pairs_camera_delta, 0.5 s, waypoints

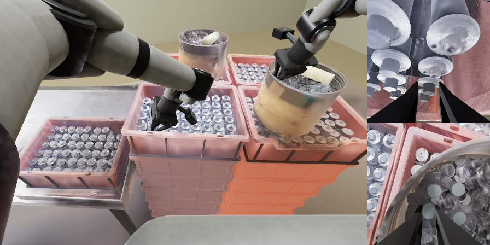R 297 -141 570, -9 40 91, 97 -19 18, 14. L -97 19 592, -50 67 56, 17 70 -69, 23. Base. Camera 1432, 0 -70 -71

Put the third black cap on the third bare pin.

R: position x=-7 y=-35 z=-38 rotation rx=+0.0 ry=-2.6 rz=-2.4 grip=-6 | L: position x=+8 y=-37 z=-37 rotation rx=+0.5 ry=+1.8 rz=-1.0 grip=-1
